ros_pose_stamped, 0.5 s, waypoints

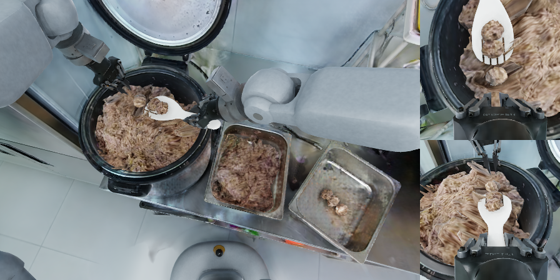R 512 104 302, 32 57 -75, 87 -50 0, 32. L 616 293 288, 9 -20 -97, -83 52 -19, 16. Camera 180 52 876, 40 -1 -91, -4 -100 0
right_pose: {position: {x: 0.5119, y: 0.1041, z: 0.3022}, orientation: {x: -0.811, y: -0.469, z: -0.303, w: 0.177}}
right_gripper: {position: 0.0317}
left_pose: {position: {x: 0.6157, y: 0.2929, z: 0.2877}, orientation: {x: 0.475, y: -0.873, z: 0.113, w: 0.007}}
left_gripper: {position: 0.0160}

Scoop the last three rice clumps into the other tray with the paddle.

right_pose: {position: {x: 0.5126, y: 0.1046, z: 0.3001}, orientation: {x: -0.810, y: -0.467, z: -0.305, w: 0.180}}
right_gripper: {position: 0.0000}
left_pose: {position: {x: 0.6159, y: 0.2926, z: 0.2787}, orientation: {x: 0.475, y: -0.873, z: 0.112, w: 0.007}}
